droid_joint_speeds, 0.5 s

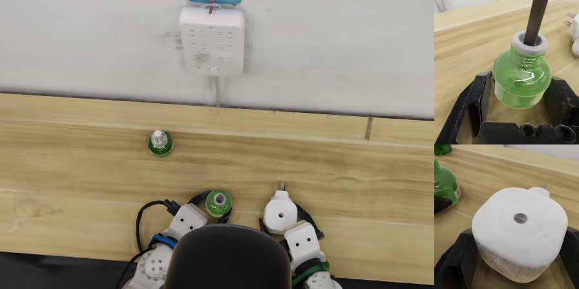R joints -9 -7 16 52 2 -40 15, 235 -72 14, 79 49 -36, 53 -85 0, 61. L joints -11 5 -15 52 4 -38 -10, 242 38 14, 79 -49 -37, -53 -85 -1, 43. Camera 15 7 1175, 28 4 -96, 14 -99 0

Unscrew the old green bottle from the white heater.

[-0.01, 0.00, 0.00, 0.04, 0.00, -0.04, 0.01, 0.04, -0.02, -0.01, 0.01, 0.08, 0.01, -0.07, 0.03, 0.23]
